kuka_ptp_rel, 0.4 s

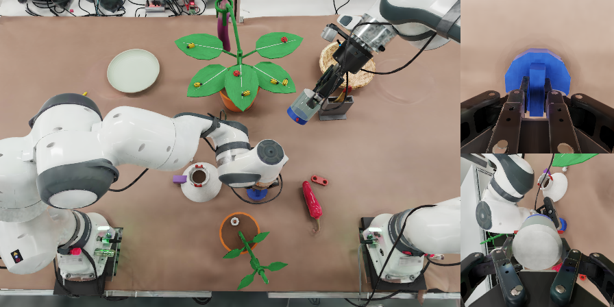R joints 15 -15 7 -127 45 93 -51, 308 -191 393, -46 55 -70, 72 -24 -65, 65. L joints -61 33 -15 -110 12 142 -85, 155 -71 45, 0 2 -100, 4 -100 -2, 15. Camera -84 17 1053, 35 1 -94, 0 -100 -1

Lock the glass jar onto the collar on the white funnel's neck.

R: PTP_REL {A1 0.00, A2 0.18, A3 0.04, A4 0.11, A5 -0.02, A6 0.00, A7 -0.04}
R: GRIP(24.8)
L: PTP_REL {A1 0.02, A2 0.05, A3 -0.01, A4 -0.03, A5 0.05, A6 0.08, A7 -0.03}
L: GRIP(0.1)
